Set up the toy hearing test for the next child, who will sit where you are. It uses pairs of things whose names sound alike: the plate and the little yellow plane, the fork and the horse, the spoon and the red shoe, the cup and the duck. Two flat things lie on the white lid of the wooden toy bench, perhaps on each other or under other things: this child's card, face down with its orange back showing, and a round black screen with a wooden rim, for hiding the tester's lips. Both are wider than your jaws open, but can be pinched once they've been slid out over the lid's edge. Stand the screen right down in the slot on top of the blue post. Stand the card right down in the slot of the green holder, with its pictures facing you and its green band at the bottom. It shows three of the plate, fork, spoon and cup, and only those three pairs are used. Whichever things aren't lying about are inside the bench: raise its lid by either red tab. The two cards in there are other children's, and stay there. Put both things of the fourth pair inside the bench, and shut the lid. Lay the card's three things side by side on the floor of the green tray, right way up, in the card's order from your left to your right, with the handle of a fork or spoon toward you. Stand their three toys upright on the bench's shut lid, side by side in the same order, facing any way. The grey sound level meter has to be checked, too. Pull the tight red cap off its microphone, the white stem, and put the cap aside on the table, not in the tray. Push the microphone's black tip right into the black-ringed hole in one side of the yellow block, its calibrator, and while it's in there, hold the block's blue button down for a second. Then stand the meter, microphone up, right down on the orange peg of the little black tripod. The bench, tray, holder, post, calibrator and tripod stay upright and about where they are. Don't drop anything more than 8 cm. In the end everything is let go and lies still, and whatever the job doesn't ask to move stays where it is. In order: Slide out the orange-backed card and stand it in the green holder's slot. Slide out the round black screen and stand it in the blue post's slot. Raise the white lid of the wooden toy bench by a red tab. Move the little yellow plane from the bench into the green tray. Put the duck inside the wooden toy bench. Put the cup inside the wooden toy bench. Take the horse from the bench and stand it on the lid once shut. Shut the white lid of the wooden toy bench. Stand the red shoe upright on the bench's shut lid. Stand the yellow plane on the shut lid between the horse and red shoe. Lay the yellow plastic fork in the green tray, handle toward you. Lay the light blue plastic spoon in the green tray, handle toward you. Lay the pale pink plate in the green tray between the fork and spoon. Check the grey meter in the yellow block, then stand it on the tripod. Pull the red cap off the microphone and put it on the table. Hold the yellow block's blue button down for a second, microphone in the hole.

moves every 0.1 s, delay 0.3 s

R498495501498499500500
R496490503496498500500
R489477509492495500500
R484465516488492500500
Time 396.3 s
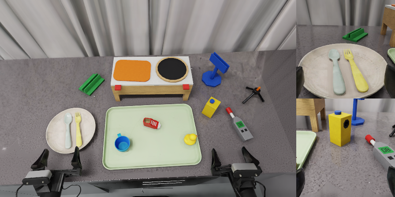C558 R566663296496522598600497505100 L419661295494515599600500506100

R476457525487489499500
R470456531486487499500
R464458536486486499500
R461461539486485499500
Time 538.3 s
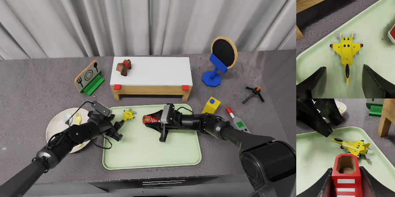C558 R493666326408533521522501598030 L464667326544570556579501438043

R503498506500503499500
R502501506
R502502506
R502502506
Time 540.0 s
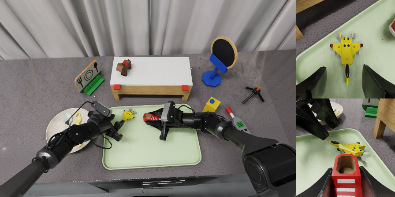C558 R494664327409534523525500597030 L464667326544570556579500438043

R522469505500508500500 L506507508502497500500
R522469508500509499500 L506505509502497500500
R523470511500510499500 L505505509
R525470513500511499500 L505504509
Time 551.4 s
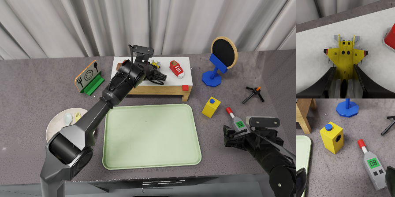C558 R570639307500561579600500500096 L497642370524572565594500465019

L501502502500500499514
L501502502
L501502501500500500496
L500503501500500500491
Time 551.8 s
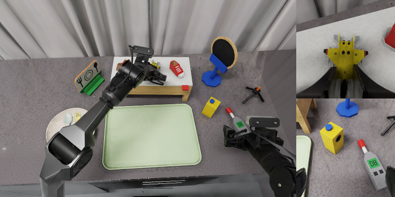C558 R570639307500561579600500500096 L497643370525571566594500465024

L500503501500500500495
L500503500
hold
hold
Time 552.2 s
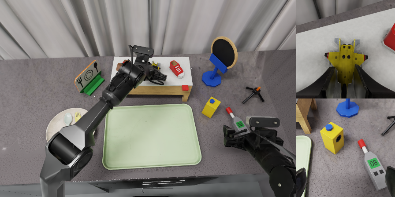C558 R570639307500561579600500500096 L497643370525571566594500465022

L499501500499499500517
L499501500499499500517
L499501500499500500508
hold
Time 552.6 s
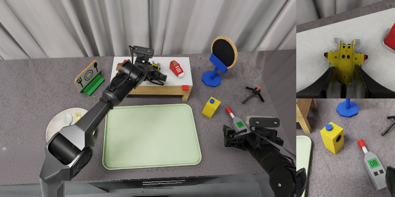C558 R570639307500561579600500500096 L497643370525571566594499465026

hold
hold
hold
hold
hold
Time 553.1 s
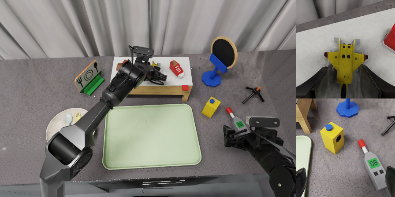C558 R570639307500561579600500500096 L497643370525571566594499465038

hold
hold
L500500499
L499498497
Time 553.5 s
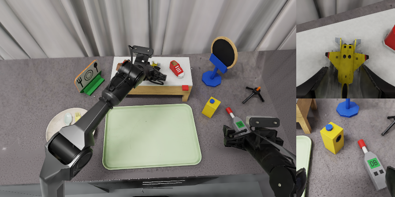C558 R570639307500561579600500500096 L497643370525571566594499465038

L498493493
L496489490
L493482484
L491478480500499500500
L481483476498496501500
L473490473496494501500
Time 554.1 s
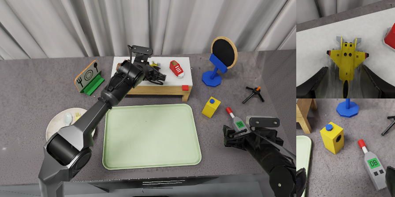C558 R570639307500561579600500500096 L496641369525571566594499466038

L474496478495494501500
L470503480495493501500
L465508480494492501500
L461512478493490501500
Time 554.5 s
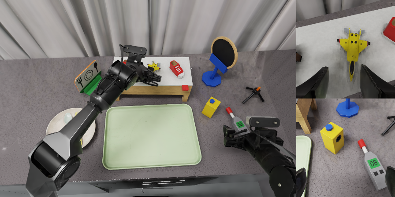C558 R570639307500561579600500500096 L489635360522573564595498469038

L473510485495493501500
L473512485494493501500
L469516482493492502500
L463519478492490502500
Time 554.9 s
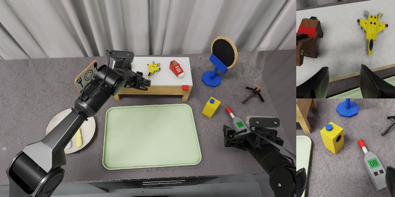C558 R570639307500561579600500500096 L480635354518576562597497476038

L473516484493492502500
L474517484493493502500
L470521482492492502500
L464525478490491502500
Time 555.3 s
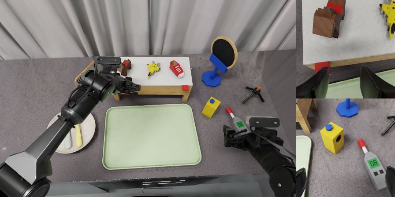C558 R570639307500561579600500500096 L469637348513580559599496485038

L474522484492493502500
L475524483492493502500
L472527481491492502505
L466530478490491502505
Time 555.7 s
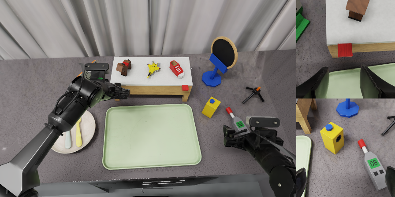C558 R570639307500561579600500500096 L460639342508582556600496492038

L476525484491493502500
L477527484491493502500
L473531481490493502500
L467535477489491502500
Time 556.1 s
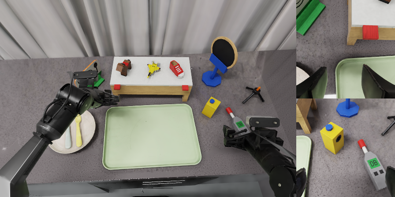C558 R570639307500561579600500500096 L452643337504585553600496499042

L477529484491494502500
L478529485491494502500
L475532483490494501500
L470536479489492501500
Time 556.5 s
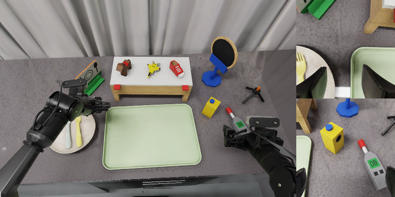C558 R570639307500561579600500500096 L443648331500588548600496507042

L478531484491495502500
L481529486491496502500
L482529487491496501500
L482529486491496501500
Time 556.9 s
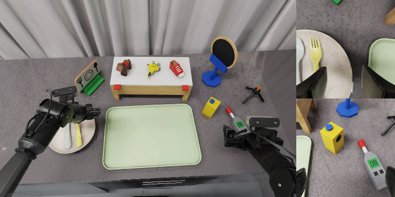C558 R570639307500561579600500500096 L434653325497590543599496515042

L484528486491496501500
L487526488491497501500
L490524490492497501500
L492523491492498501500
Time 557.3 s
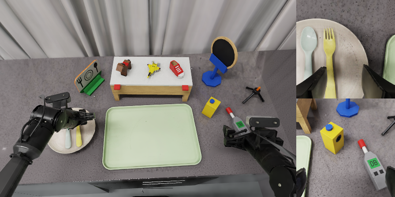C558 R570639307500561579600500500096 L428657322494591540598497520042

L494522491492498501500
L494521491492498501500
L494522491492498500500
L493522491492498500500
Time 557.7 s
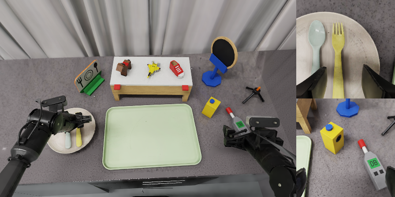C558 R570639307500561579600500500096 L425660320493592539597498523042

L495521491492499500500
L497519493492499501500
L499518494493500501500
L499518494493500500500
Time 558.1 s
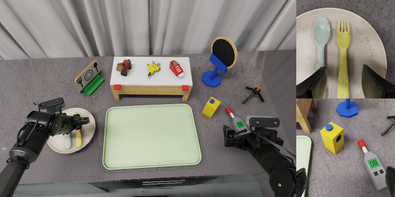C558 R570639307500561579600500500096 L423661318492592537597498524042

L500518494493500500500
L500517494492499501500
L500515496493499500500
L500511496495500500500
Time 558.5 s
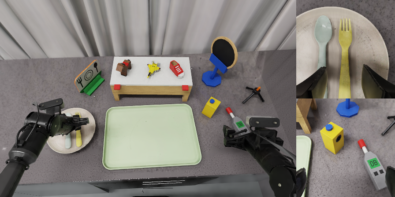C558 R570639307500561579600500500096 L422662318492593537597499524042

L501507496496500500500
L500504497
L500502498
hold
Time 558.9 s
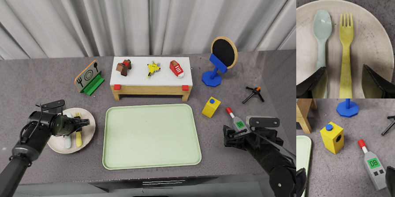C558 R570639307500561579600500500096 L422665317492594533597500524042

hold
hold
hold
hold
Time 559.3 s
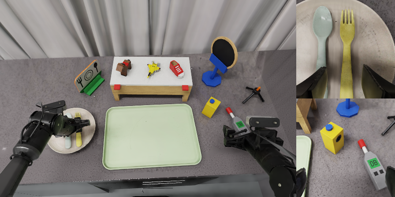C558 R570639307500561579600500500096 L422666317492595531597500525042

hold
L501503500
L503507500
L503514500
L502519502502500500500
L500520505
L498518508
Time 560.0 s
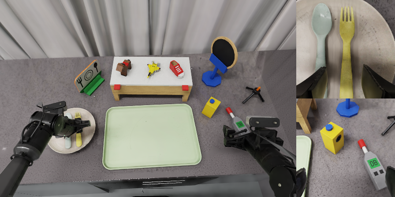C558 R570639307500561579600500500096 L423667316492595530597500524042

L498516509
L497515509
L496512507
L496509506
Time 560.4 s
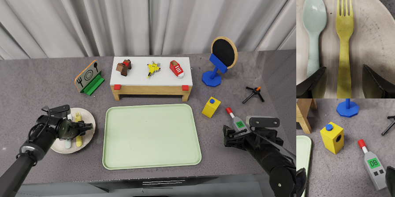C558 R570639307500561579600500500096 L424674317493595530597500524042

L496504504
L497502503
L497500503502498500460
L497500502502498500460
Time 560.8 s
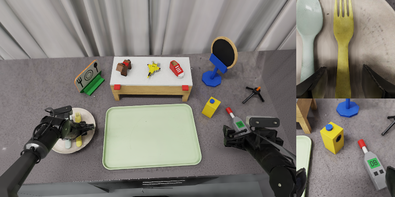C558 R570639307500561579600500500096 L424677318493595530597500523042

L497500502502499500473
L497500502502499500484
L497500502501499501485
L498500501501500501485
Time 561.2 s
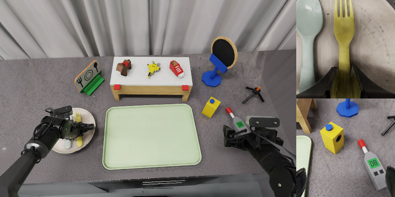C558 R570639307500561579600500500096 L423677318493595531597499524016

L499495500
L500490500
L500479499
L500468499
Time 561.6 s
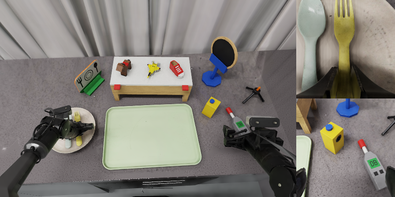C558 R570639307500561579600500500096 L423677319492594532597500525016

L500468499
L501474498
L501483498
L502489499
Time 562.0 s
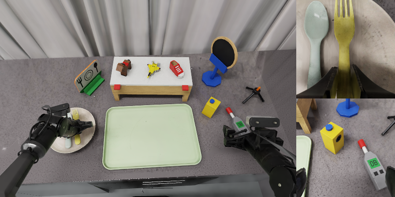C558 R570639307500561579600500500096 L422671319491594532597500525016

L502493499
L502494499
L502494499
L502494499
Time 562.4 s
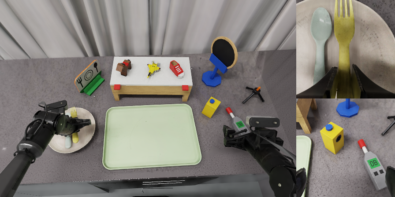C558 R570639307500561579600500500096 L422668319491594532597501525016

L501495500
L501497500
hold
hold
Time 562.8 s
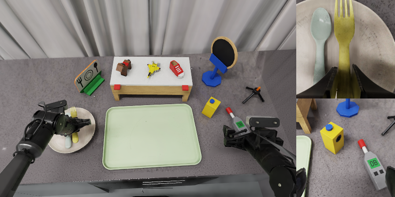C558 R570639307500561579600500500096 L422667318492594532597500525016

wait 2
L507497499
L514495498500502500490
L527491496500504500490
L535489494500505500490
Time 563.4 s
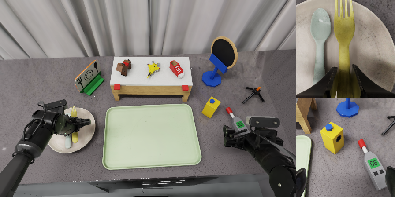C558 R570639307500561579600500500096 L423667318492594532597500524016

L531490494500504500490
L532494494501504500490
L536496493501505501490
L536498493501505501490
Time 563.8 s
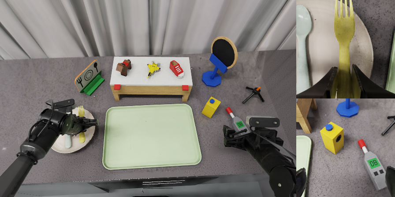C558 R570639307500561579600500500096 L433663317495595532598499519016

L536503494501505501490
L537509494500505502490
L536513495500504502490
L533516496501504502490
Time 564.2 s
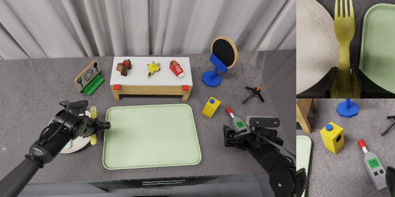C558 R570639307500561579600501500096 L446662315499594534599497512016

L529518498501504501490
L526518499502504501490
L518516499501503502490
L511517499501502502490
